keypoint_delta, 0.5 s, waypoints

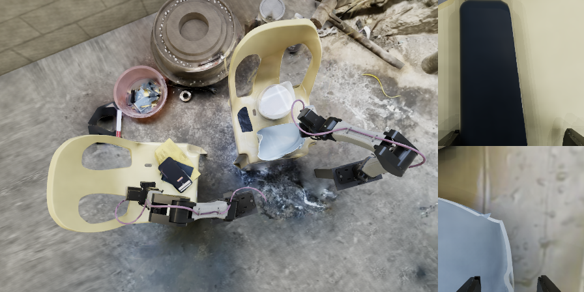R 389 1291 184, -9 98 16, 98 6 19, 30. L -355 1388 -112, -37 93 2, 5 0 100, 55. Camera 1388, 0 100 8, 100 0 0

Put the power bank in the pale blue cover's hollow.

R499500500506500502497499500 L500502505501499497501500506
